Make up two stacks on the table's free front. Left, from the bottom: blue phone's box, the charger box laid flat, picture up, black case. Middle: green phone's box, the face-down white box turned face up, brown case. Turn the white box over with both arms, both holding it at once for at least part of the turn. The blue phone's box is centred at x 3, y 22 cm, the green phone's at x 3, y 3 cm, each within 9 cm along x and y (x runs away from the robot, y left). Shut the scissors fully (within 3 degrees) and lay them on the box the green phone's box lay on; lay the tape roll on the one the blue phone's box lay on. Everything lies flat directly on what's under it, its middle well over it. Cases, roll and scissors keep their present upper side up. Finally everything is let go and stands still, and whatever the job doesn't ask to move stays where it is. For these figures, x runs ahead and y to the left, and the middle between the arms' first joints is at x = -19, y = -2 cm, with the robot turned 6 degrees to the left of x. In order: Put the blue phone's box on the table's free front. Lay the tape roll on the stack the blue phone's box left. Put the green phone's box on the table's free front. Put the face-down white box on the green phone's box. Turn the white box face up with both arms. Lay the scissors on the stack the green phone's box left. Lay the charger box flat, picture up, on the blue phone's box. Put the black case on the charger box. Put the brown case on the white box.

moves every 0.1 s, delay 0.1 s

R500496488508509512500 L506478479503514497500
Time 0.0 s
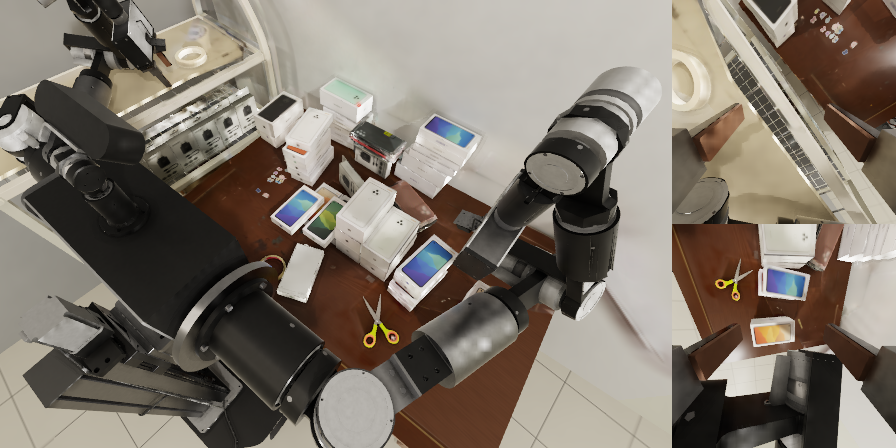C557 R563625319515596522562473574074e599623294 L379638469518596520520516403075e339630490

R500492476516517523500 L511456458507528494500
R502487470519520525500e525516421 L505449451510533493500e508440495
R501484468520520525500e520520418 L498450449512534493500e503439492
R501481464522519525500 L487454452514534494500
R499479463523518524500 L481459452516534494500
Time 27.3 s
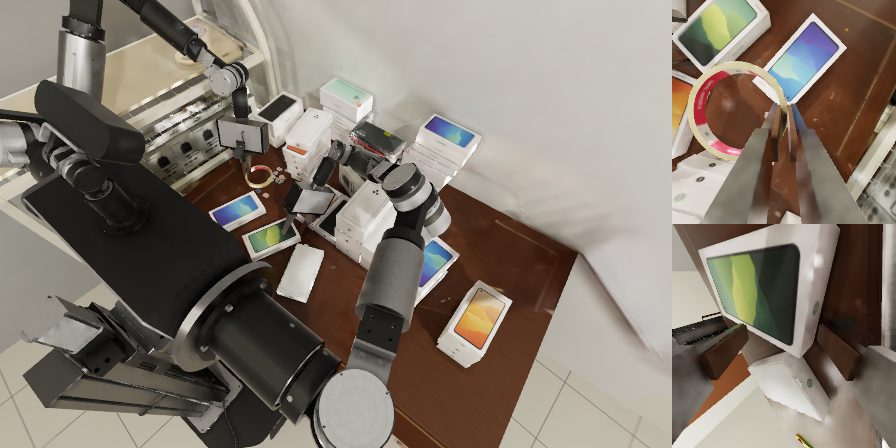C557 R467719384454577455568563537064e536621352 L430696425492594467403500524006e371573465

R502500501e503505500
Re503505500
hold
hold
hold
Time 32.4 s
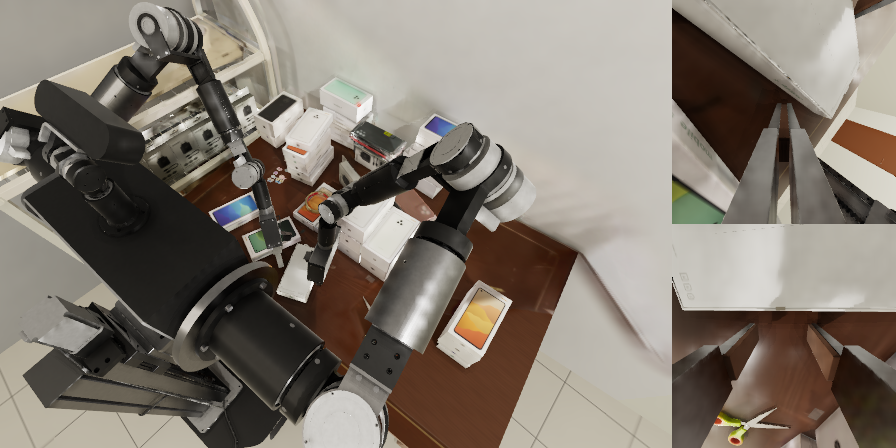C557 R490723347491599490530513594044e546582335 L460723356518579441523438425000e415592436

R496501501 L504501498
R497500501 L503500499
R498500501 L502500499
hold
hold
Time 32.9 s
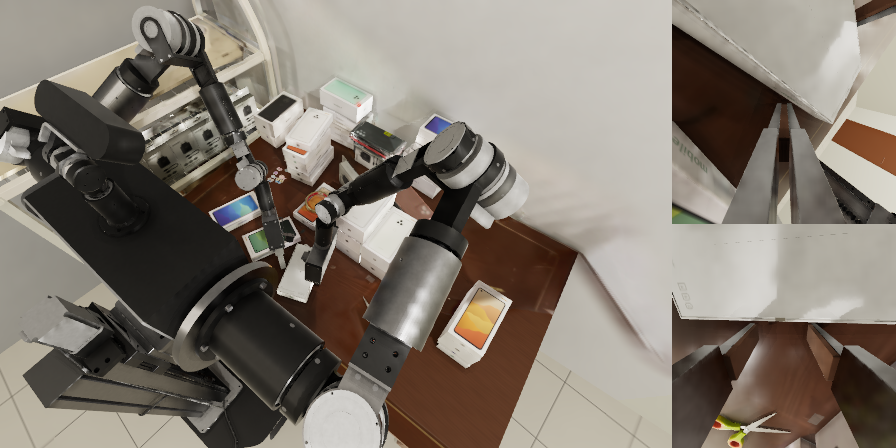C557 R489723347492599489530513594044e545581335 L461723356518579441523438425000e415592435

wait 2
R499488500 L501488500
R499477500 L501477500
R498475502 L501475502
R497477503 L500477503
R492485509501504501500 L495485512500504500500
R486492515501508501500 L491492521500508500500
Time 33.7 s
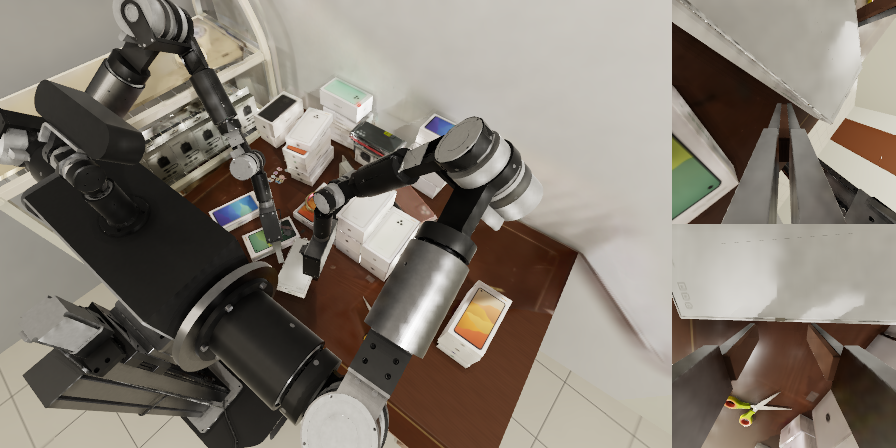C557 R487712349491599490533513594044e545577332 L460713358516579441521438424000e411586438

R484497517500509500500 L490496525500509500500
R483499518500510500500 L489498526500510500500
R482500518500510500500 L489500527500510499500
R481500518500510500500 L489500527500509499500
R481499519500510500500 L489499527500509500500
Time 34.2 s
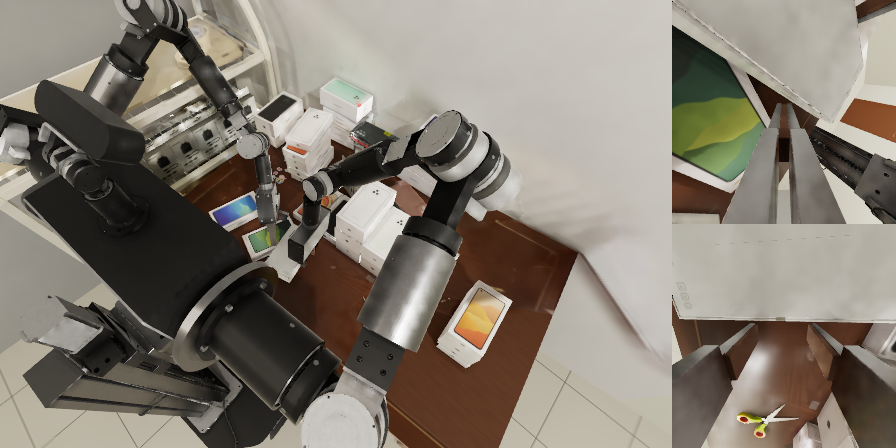C557 R478712359489599492550513586044e539577336 L453712372504579439506439421000e403590451

R481499519500510500500 L490499527500510500500
R481500518500510500500 L490500527499510500500
R481500518501510500500e489508509 L490500527499510500500
R481500519501510500500e490509509 L490500526500510499500
R480500519500510501500 L490500526500509499500
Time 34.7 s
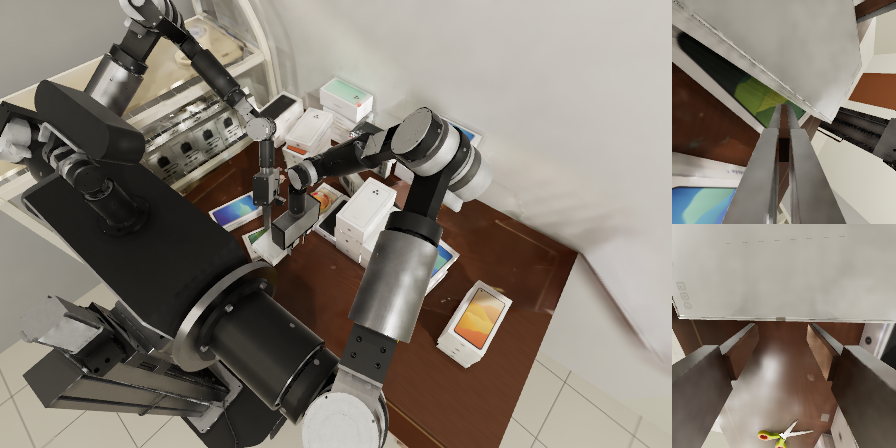C557 R469712369489599494566512574044e531580340 L447712387492579439490438422000e397595460

R480499519500510501500 L490500526500509500500
R480499519500510500500 L490500526500510500500
R483502516500508500500 L492502522500508500500
R486504513500506500500 L494504517500506500500e500501500
R492507507500503500500 L497507509500503500500e504500497
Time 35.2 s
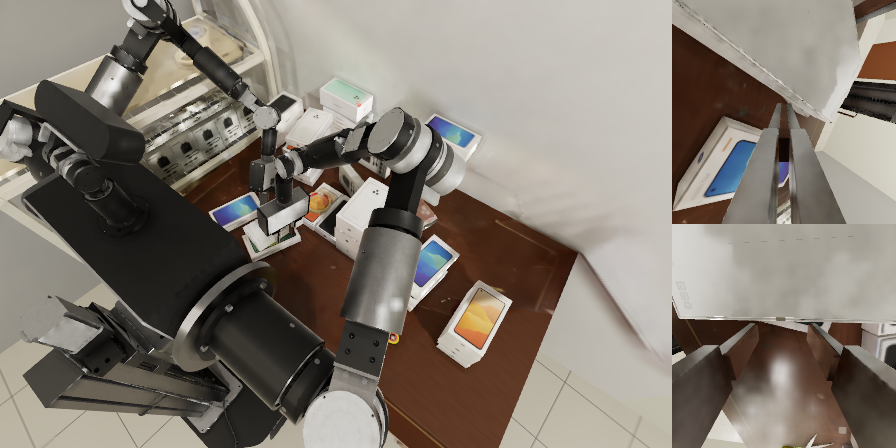C557 R460712377488599496577512562044e524583344 L441713399482579441478438425000e394599465

R497510503e505514506 L500510503
R501503497e512508502 L496507506500500500514
R503494493 L492502510500500500507
R506478493 L497499508499492499508
R507464493 L503498504497484499507
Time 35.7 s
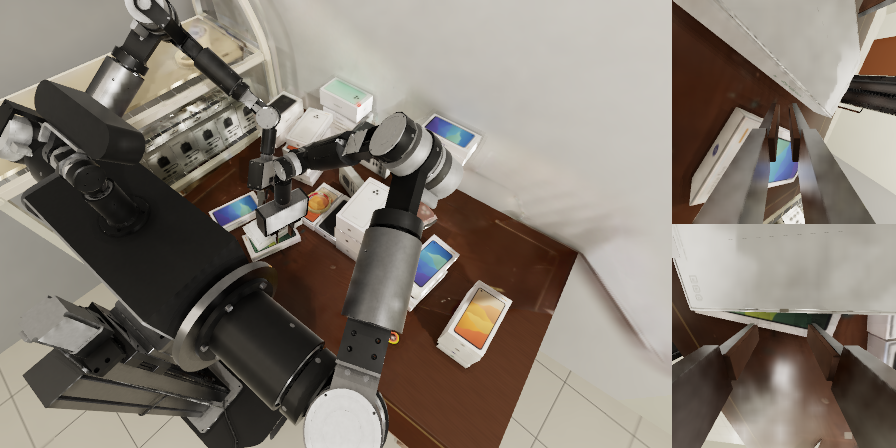C557 R461710376487599496578512562044e528582342 L440715402486578439481438424011e391599467

R509451493504498502506 L504497503496480500517
R510443492507496504506 L506497503496478500514e478493512
R512440493512494506500 L506497503496478499517e478492510
R513440495517491508500 L505497502496478499513
R513443495517491508500 L508498500496478500517
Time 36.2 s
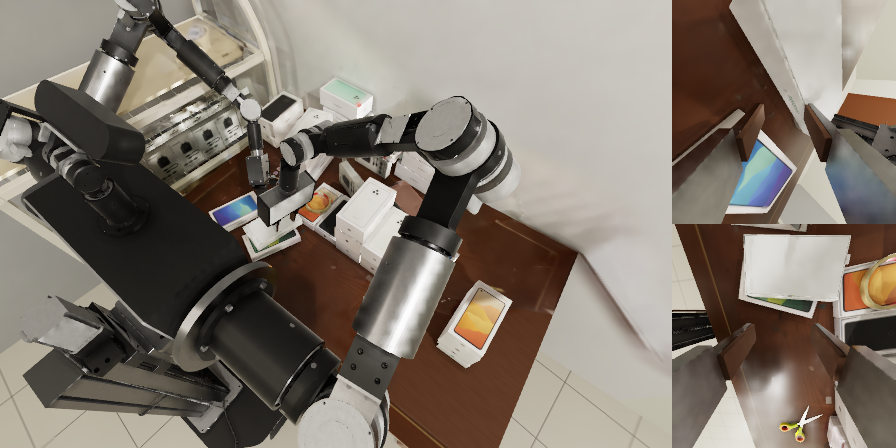C557 R466681372478597511570508571050e541565325 L444713403513573433511432428040e380596473

R512447495515492508500 L510499499496477500514
R509460497511494506505 L512501497496476499518
R507471498508496504505 L515502496495476499513
R503486499504497502500e504490482 L512502495496481500511
R501496499e494490491 L508502495497486500507
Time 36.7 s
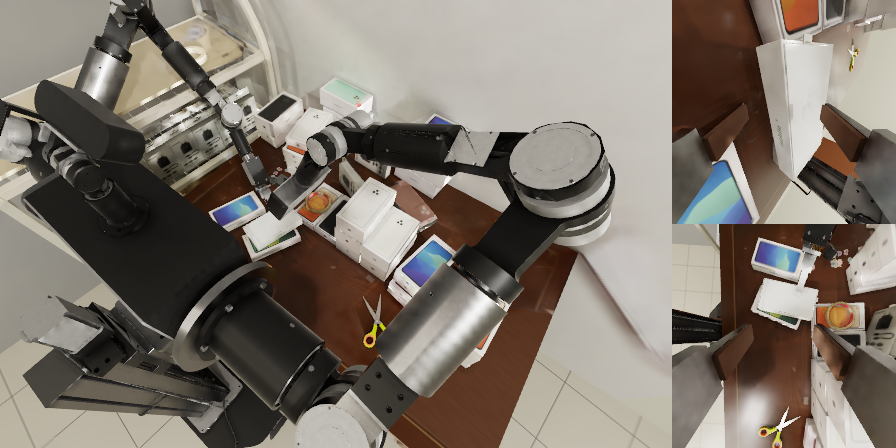C557 R470663370467591526562501578054e556558307 L451714402542568440538427444071e375597476

L504501497498493500500
hold
hold
hold
R500500500498497498500 L506504494
R500501500496494496500 L512509487
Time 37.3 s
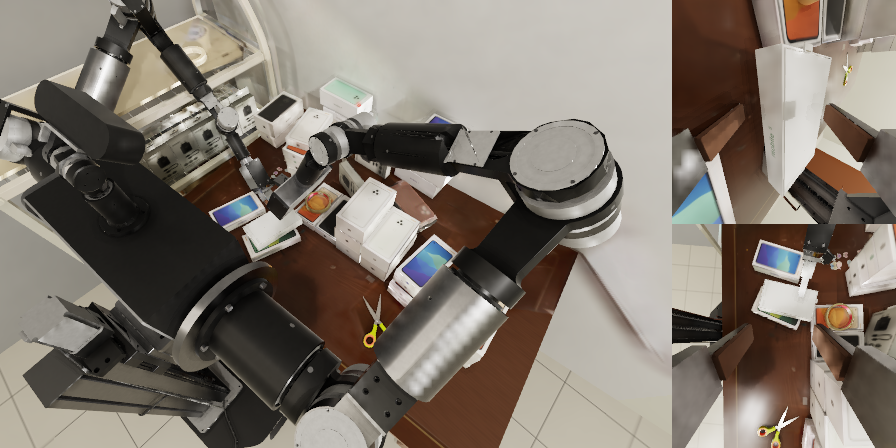C557 R470663370468592524561501579054e555556306 L454715400546567442541426447073e376598476

R499500501497497498500 L512509485
Re492494498 L510508486
Re491491496 L506501492500500500487
L502493496500500500487
L500490499500500500480
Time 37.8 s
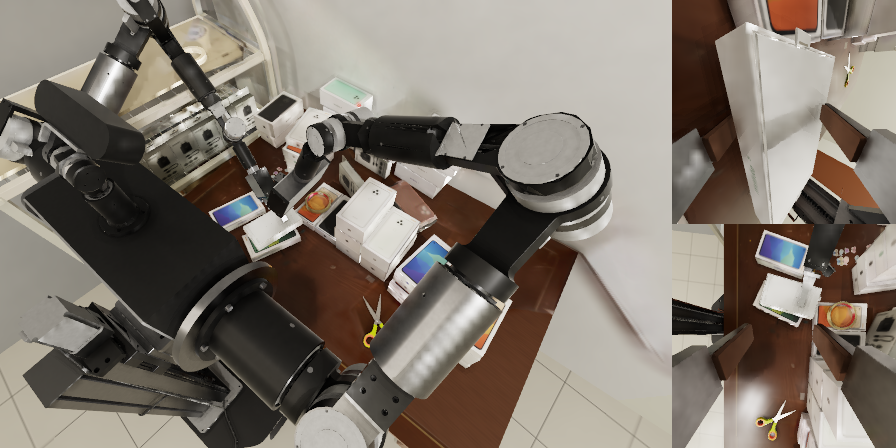C557 R470663370469593520559502581054e552555307 L458716395546567442541426447063e382599473

L499491501500500500484
L502486497500500500480
Re493494497 L505481493500500500484
Re493493496 L505481494500500500460
L504482496500500500463
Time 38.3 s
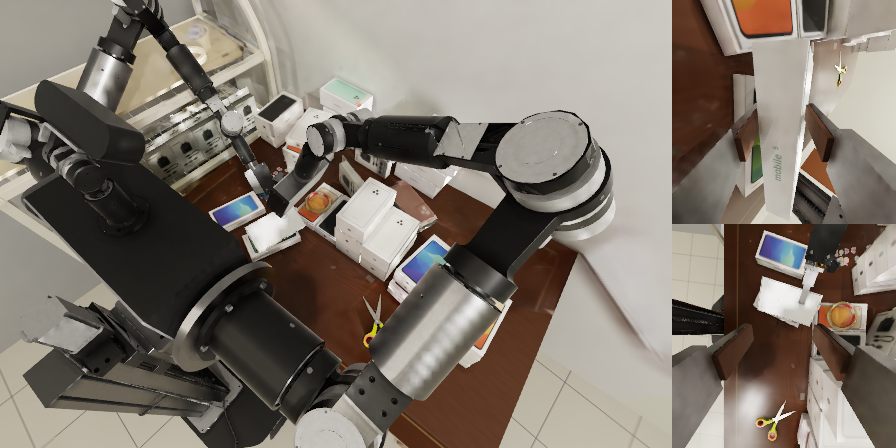C557 R470663370469593520559502581054e551554306 L459708393546567441541426447034e382592470

L502482498500500500468
L500481500500500500471
L500473501498498502472
L500464502496495504472e488467487
L498475503489486512472e490476491
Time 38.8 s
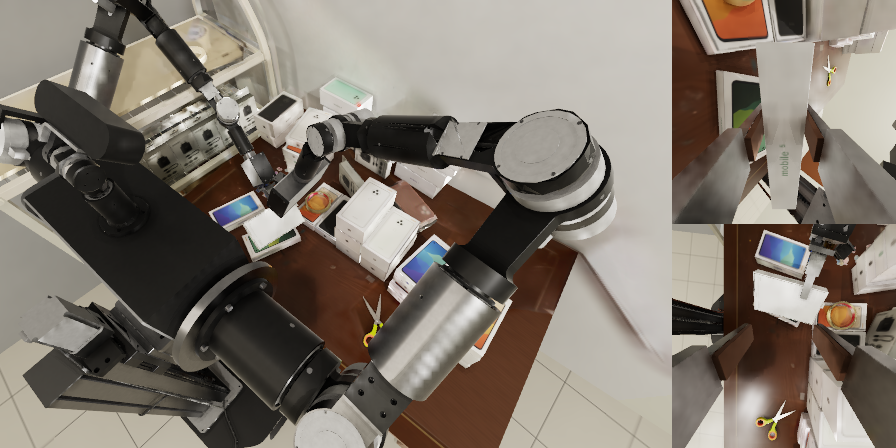C557 R470663370469593520559502581054e551554306 L459695392545566441546425452029e378583467

Re494495497 L497489504482478519490
Re494495497 L496494504480476520490
L496495505480476520490
L496495505480476521490
L496495504480476521490
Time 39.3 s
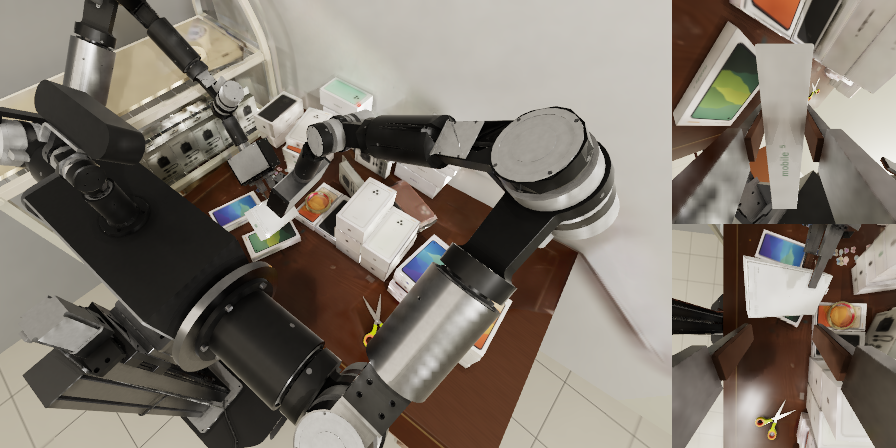C557 R470663370469593521559502581054e550552305 L457691394548562438582443507029e374578467

R500499506504504503500 L496495504480476520490
R500497512507508506500 L495495504480476520490
R501496513507511507500 L495495504481478520490e498491494
R501496513508511508500 L496495504482479519490e500489492
R502496511507510507500 L497497504487483514490
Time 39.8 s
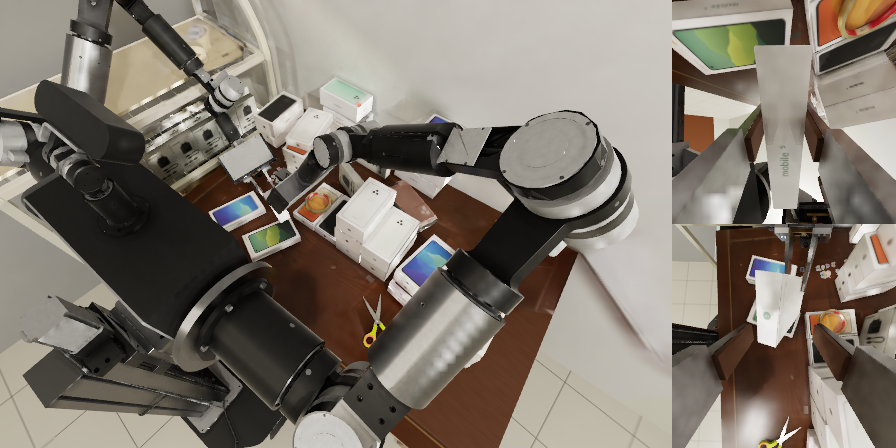C557 R470661376463586536570500572054e550551302 L455688396553558438581488558029e372576466

R502497510505509506500 L497498502491488510490
R501499506503504503500 L499498501495495505490
hold
hold
hold
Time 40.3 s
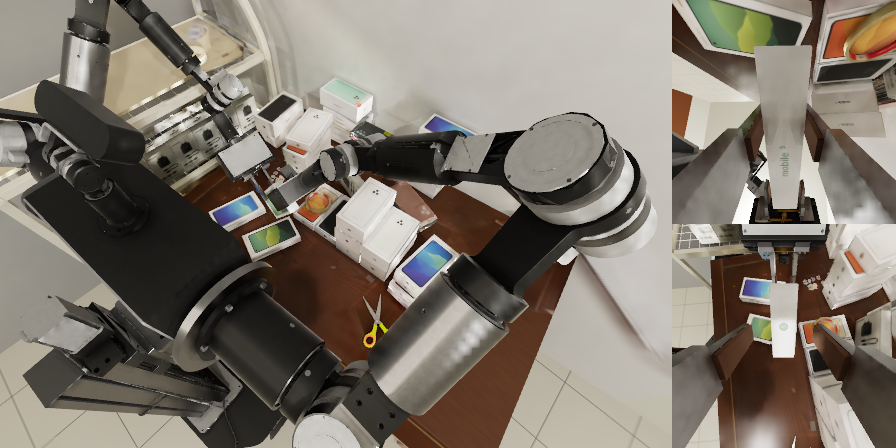C557 R470660378462582543575500566054e550550301 L454688397554557438575500566029e372574465

hold
R497509505500500500494
R492517509500500500494
R490521510500500500490
R491521510500501500492
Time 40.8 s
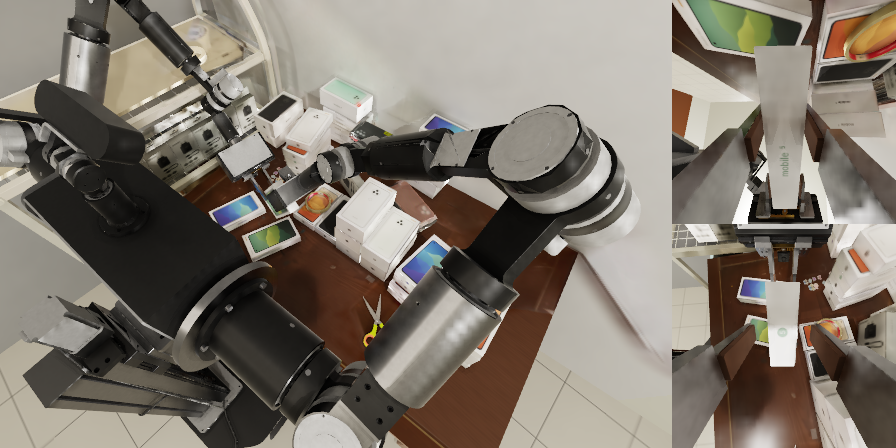C557 R467666382461581543575500566045e547551305 L454688397554557438575500566029e372574465

R493517508
R494514506
R497507503499500500460
R499502500499500500460
R500500501500500500471
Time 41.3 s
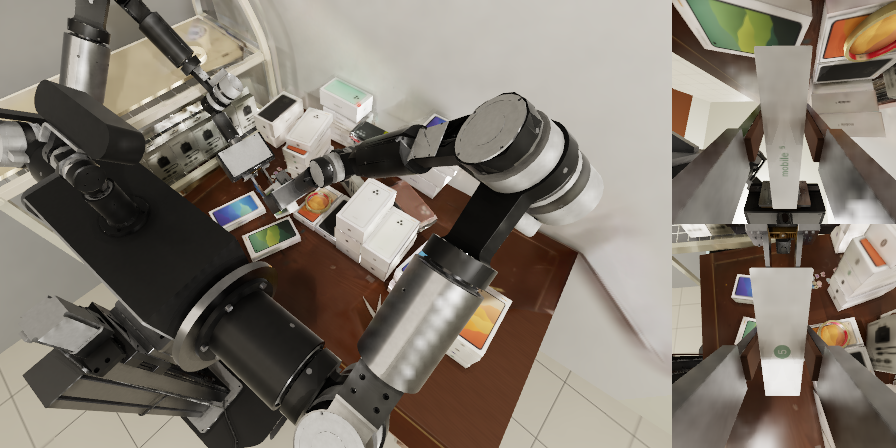C557 R465672384462582543575501566029e547557312 L454688397554557438575500566029e373574463

R500500501500500500471
R500500500500500500471
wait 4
R504500504494500507490 L500500500494500507490
R507500507488500514490 L499500500488500514490
R510502510485500519490 L500501501485500518490
R511503511483500521490 L500500501483500520490
R511504511482500521490 L500500501483500520490
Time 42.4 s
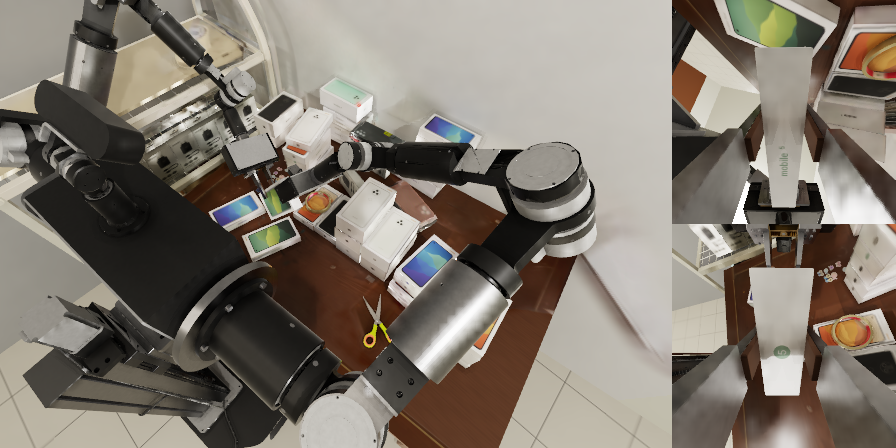C557 R469672387441577524570534562029e568579317 L454687397539554425571534562029e383573457

R510505511482501521490 L500500500483500520490
R508505509486501517490 L500501500486500516490
R506505507489500513490e506526506 L500501500490500512490
R503503504495500507490e497502504 L500500500495500506520
R501501502 L500501500499500501520
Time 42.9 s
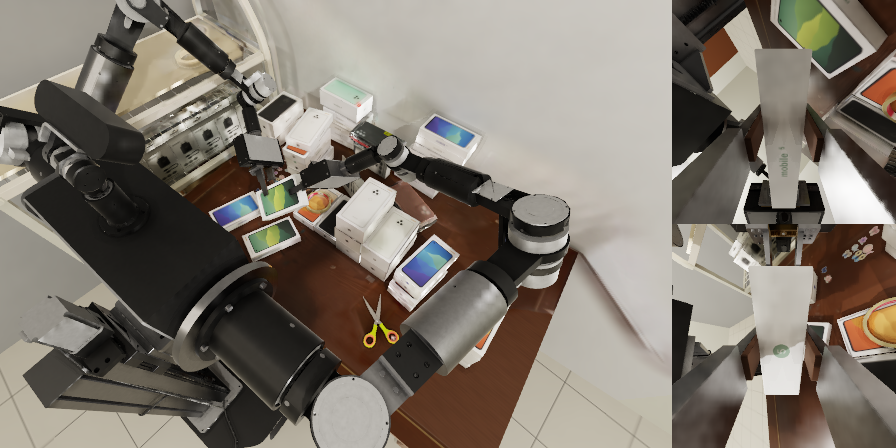C557 R472674391422562508557564551029e580602320 L453686397527544414558564551036e392580455

L500500500500500500513
Le494503508
Re495489501 L496494513e487500511
Re493486501 L492487524
L493488526
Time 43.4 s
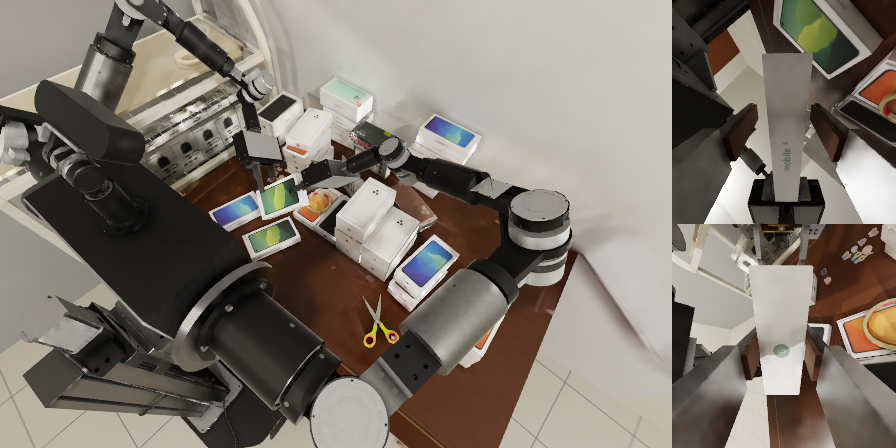C557 R472674391422562508557564551029e579600320 L452684402526544414558564550048e389580457

L494490523
L497494513
L500499504
hold
hold
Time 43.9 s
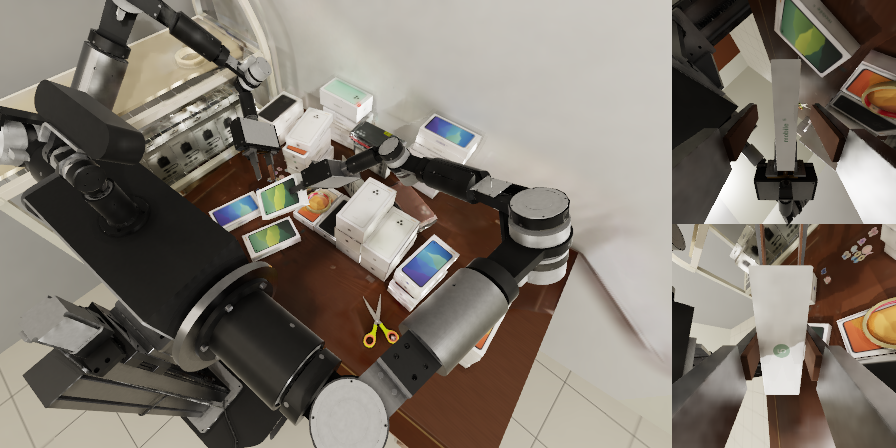C557 R472674391422562508557564551029e578599320 L450681407527544414558564550048e386578458

hold
hold
hold
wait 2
R489505495491498499490
R479509489482496498490
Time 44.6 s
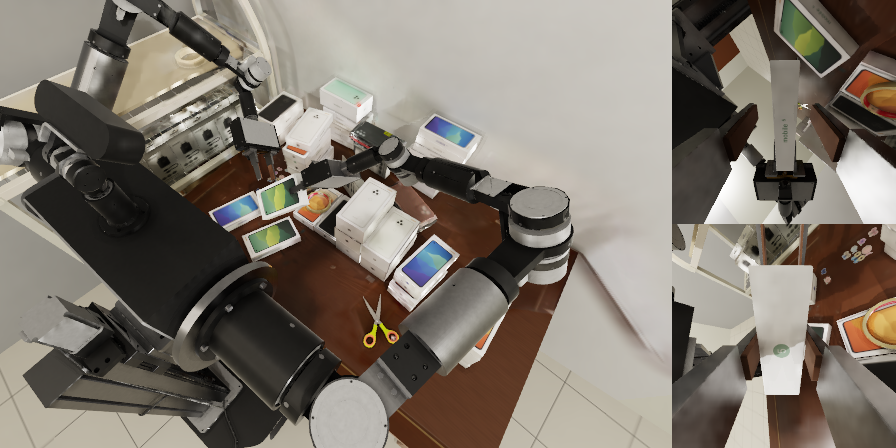C557 R471675390422563503557567548029e572598325 L450681407526544414558564551048e385578458

R467515489478489493490
R458519489476483488490
R464518491482487488504e426500544
R475517494489493490500e446502527
R489521497495497494507
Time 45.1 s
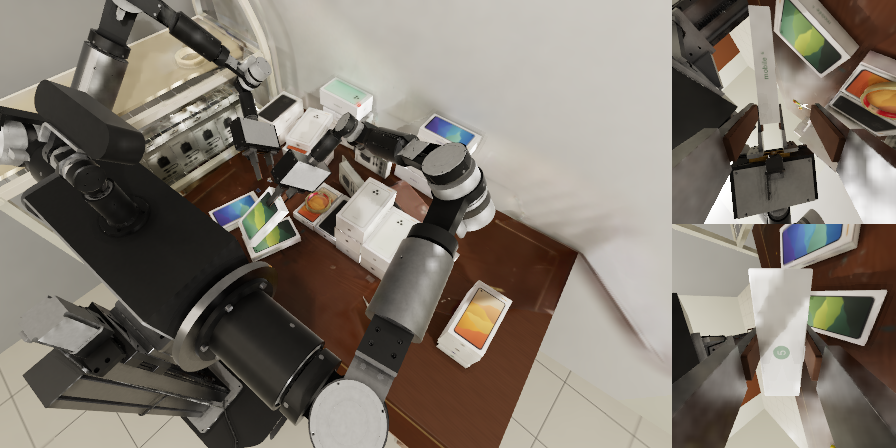C557 R455684384438570465561571534029e547599343 L450681407526544414558564551048e385578458

R496525499
R500520499
R500514499
R503512502500500500514
R507511504
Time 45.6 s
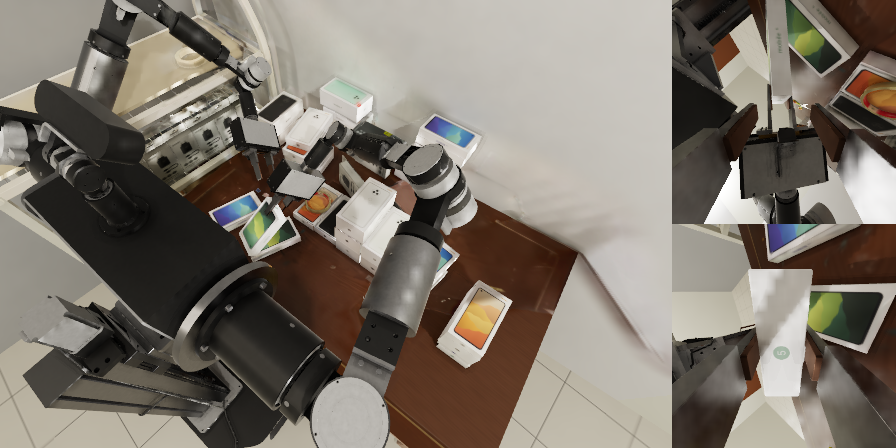C557 R454693384439571464562571534037e542604347 L450681407526544414558564551048e385578458

R508514504499500500496
R508518504499500500493
R506523504500500500510e505521503
R506526503500501500512e505523503
R504525502500501500517
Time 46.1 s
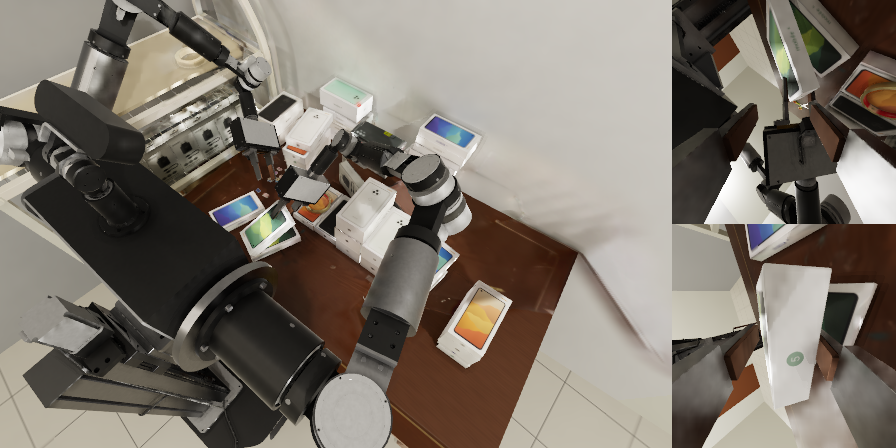C557 R458704386439570464562571534047e543612348 L450681407526544414558564551048e385578458

R504525501500500500513
R506517503500500500508
R508510504
R510505505
R512502506
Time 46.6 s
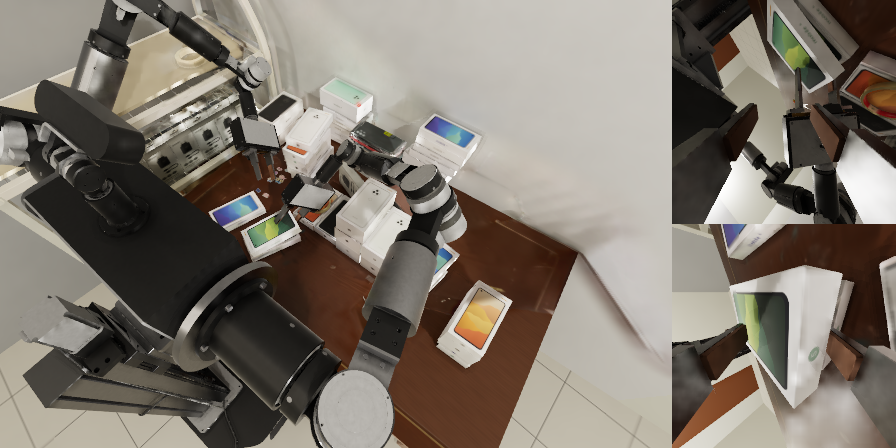C557 R462711388439571465562571534064e544618349 L450681407526544414558564551048e385577458

R512500507 L497489509
R512500507 L495479519
R511489506 L501483514511504506500
R511477504500500499500 L506490506521508512500
R507470494501498488500 L512495500527511514506
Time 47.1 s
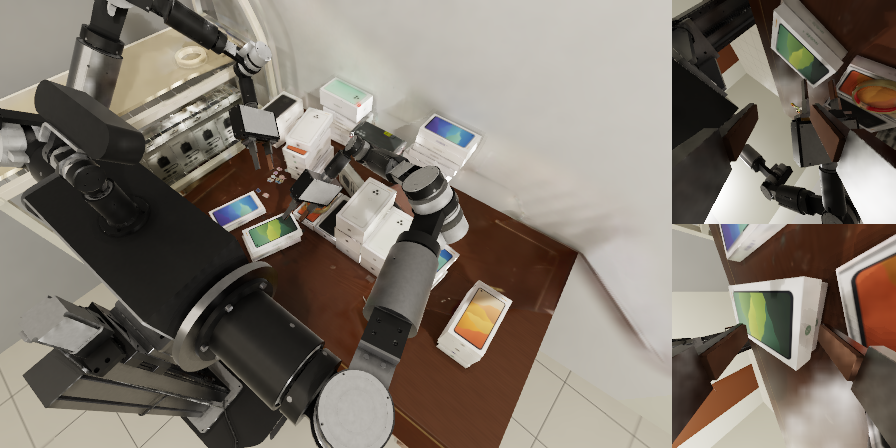C557 R468707391439571464562570534064e541612348 L450674413517558420555562557048e388570447

R502468484502496478500 L518499497529512514506e536479428
R507465472503495470500 L530501501530513511507e534493436
R513463463503495465500 L540500505530514507505
R523468457504496466500e454425472 L550502510527513500507
R531475453505497468500e460436467 L558503515523512494506e515522513
